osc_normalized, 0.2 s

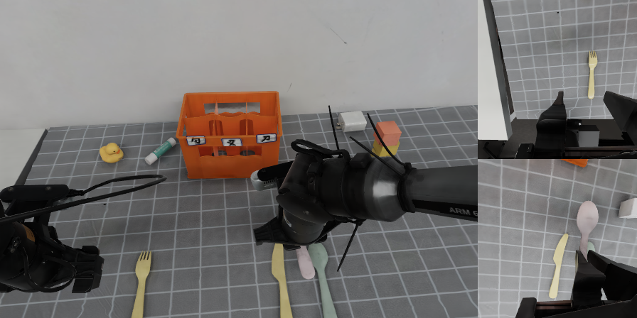R 290 -48 57, 23 -4 -97, 18 -98 8, 14. L 203 281 124, 19 0 -98, -3 -100 0, 69. Camera 11 31 568, 67 3 -74, -1 -100 -4

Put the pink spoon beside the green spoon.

[-0.165, -0.288, -0.034, 0.015, 0.007, -0.073, 0.85, 0.000, 0.000, 0.000, 0.000, 0.000, 0.000, -0.41]
